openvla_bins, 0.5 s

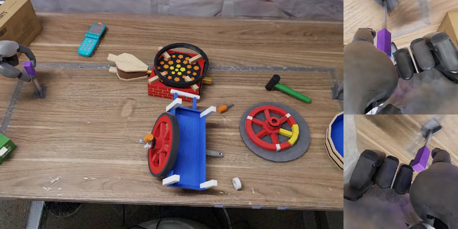R 529 -127 986, 0 51 86, -27 83 -49, 37, tips -55 -136 240, -52 -183 239, -21 -141 139, -5 -146 136, 10 -155 126. L -410 -126 983, 32 44 84, -20 -83 52, 36, tips -48 140 229, -48 186 228, -19 147 133, 3 148 132, 18 156 121. Camera 848, 1 -56 -83

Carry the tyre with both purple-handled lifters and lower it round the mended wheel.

128 126 126 128 128 127 0 132 120 126 131 136 126 128 128 128 128 128 128 128 128 128 128 128 128 128 128 128 0 132 135 125 131 121 126 128 128 128 128 128 128 128 128 128
